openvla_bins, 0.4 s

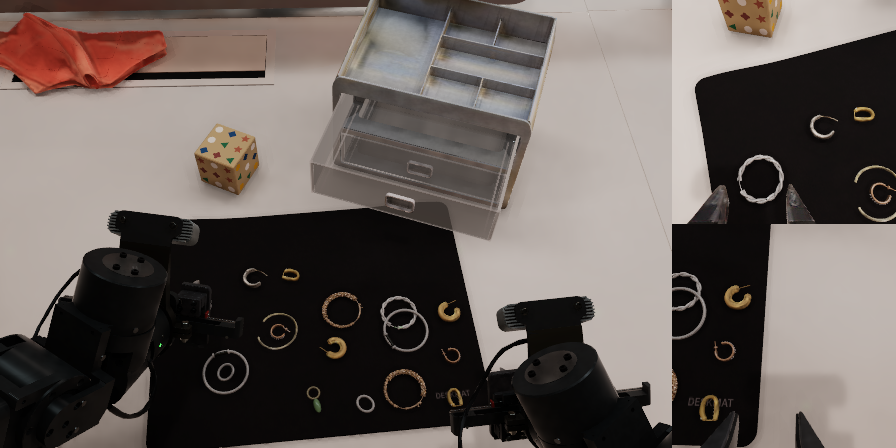R 179 145 661, -7 -17 98, 99 -10 5, 25. L -161 66 701, 12 -26 96, 99 14 -9, 30. Camera 713, -1 -56 -83

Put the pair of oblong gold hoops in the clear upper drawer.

103 140 145 79 132 124 71 163 117 153 90 128 142 85
